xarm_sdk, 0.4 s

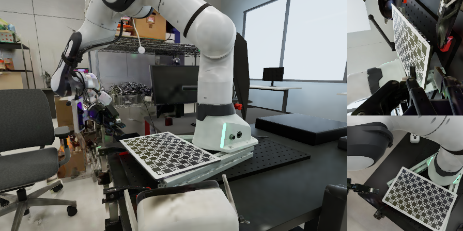R 282 -180 74, -50 82 -29, 5 -30 -95, 32. Camera 349 528 273, -36 -91 -21, -93 36 0
arm.set_servo_cartesian([282.3, -180.2, 74.1, -106.7, 6.4, 29.4])
arm.set_gripper_position(306)

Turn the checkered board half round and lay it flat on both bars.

arm.set_servo_cartesian([266.6, -156.0, 51.8, -106.7, 6.4, 29.5])
arm.set_gripper_position(311)
